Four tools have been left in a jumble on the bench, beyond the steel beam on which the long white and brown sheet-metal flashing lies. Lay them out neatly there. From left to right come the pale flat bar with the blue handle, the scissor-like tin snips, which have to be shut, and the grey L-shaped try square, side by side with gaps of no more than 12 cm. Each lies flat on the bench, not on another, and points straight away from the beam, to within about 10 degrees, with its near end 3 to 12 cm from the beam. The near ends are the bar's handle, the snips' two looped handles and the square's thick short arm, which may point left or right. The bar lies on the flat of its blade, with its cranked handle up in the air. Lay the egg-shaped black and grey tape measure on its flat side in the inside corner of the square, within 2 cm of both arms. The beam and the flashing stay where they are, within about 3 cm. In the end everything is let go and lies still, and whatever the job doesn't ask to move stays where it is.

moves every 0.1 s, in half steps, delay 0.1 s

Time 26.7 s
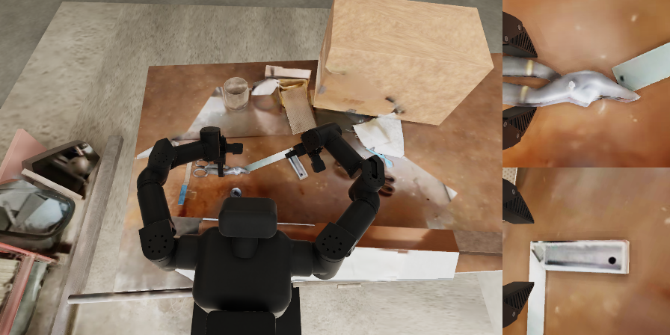C562 R556813439489591539410507458074e598728353 L464833424500600498499498400062e419727368

L502498499500500500480
L502496499
L502494499
L502492501
L502488501
L501472502
L501458504
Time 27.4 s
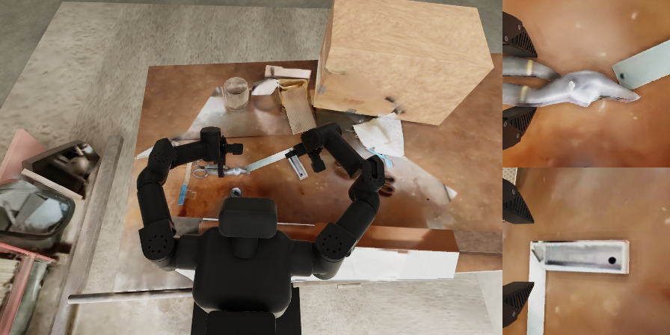C562 R556813439489591539410507458074e598728353 L464832423500600497499497400062e418726368

L502438508
L504424507
L507418509e480466495
L507418509e480470495
